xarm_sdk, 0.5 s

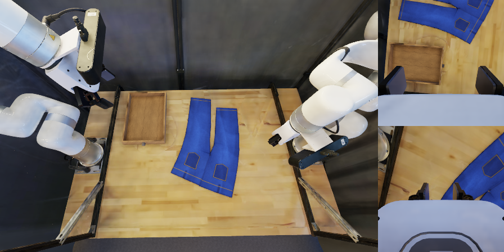R -48 -281 259, 6 -2 -100, -41 91 -4, 39. L 39 272 467, 6 -38 -92, -100 -7 -4, 89. Camera -281 56 890, 43 -1 -90, -4 -100 -1
right.set_servo_cartesian([-48.4, -281.3, 259.2, -177.6, 3.0, -155.6])
right.set_gripper_position(371)
left.set_servo_cartesian([38.7, 271.7, 467.1, -177.7, -22.5, -86.7])
left.set_gripper_position(850)

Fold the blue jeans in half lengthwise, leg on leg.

right.set_servo_cartesian([-25.7, -237.0, 200.6, -177.0, -4.0, -160.4])
right.set_gripper_position(383)
